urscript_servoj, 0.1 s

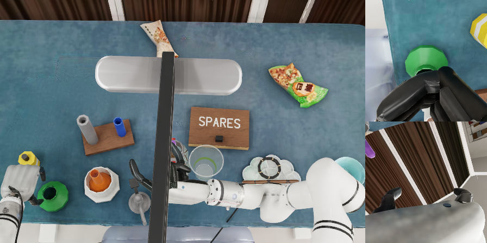R joints 63 -92 -1 -79 -118 94 -87, 323 44 351, 83 56 1, -51 75 43, 98, tips -2 75 139, -10 162 145, -18 70 92, -34 75 80, -51 77 69. L joints -39 -67 21 -112 47 78 25, 315 369 78, 0 -25 -97, 100 1 0, 50, tips 0 91 126, 16 135 147, 20 69 88, 37 74 78, 53 77 69. Camera 7 -18 1209, 42 0 -91, 0 -100 0
servoj([1.1011, -1.5994, -0.0193, -1.3843, -2.0653, 1.6362, -1.5262]) # right
rq_move(18) # right
set_thumb([-0.002, 0.075, 0.139]) # right
set_index([-0.010, 0.162, 0.145]) # right
set_middle([-0.018, 0.070, 0.092]) # right
set_ring([-0.034, 0.075, 0.080]) # right
set_little([-0.051, 0.077, 0.069]) # right
servoj([-0.6802, -1.1621, 0.3598, -1.9492, 0.8243, 1.3662, 0.4334]) # left
rq_move(131) # left
set_thumb([0.000, 0.091, 0.126]) # left
set_index([0.016, 0.135, 0.147]) # left
set_middle([0.020, 0.069, 0.088]) # left
set_ring([0.037, 0.074, 0.078]) # left
set_little([0.053, 0.077, 0.069]) # left

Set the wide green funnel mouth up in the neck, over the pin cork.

rq_move(3) # right
servoj([-0.6705, -1.2261, 0.3453, -1.9032, 0.8051, 1.3744, 0.4459]) # left
rq_move(115) # left
